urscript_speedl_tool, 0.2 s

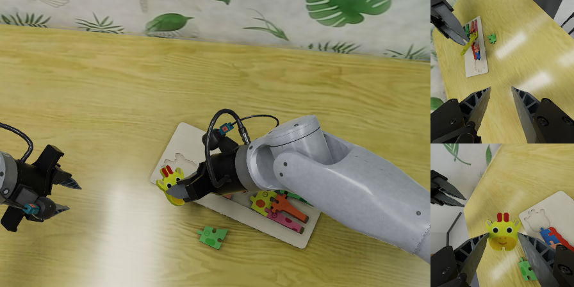R -59 959 270, -73 69 1, 57 59 58, 50. L -241 936 246, 45 89 9, -53 34 -77, 37. Camera 1084, 0 94 34, 100 0 0

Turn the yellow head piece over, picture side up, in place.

speedl(in_tool([0.017, 0.058, 0.037, -0.44, -0.29, -0.42]), a=5) # right
rq_move(126) # right
speedl(in_tool([-0.059, 0.030, 0.008, -0.39, -0.37, -0.38]), a=5) # left
rq_move(136) # left
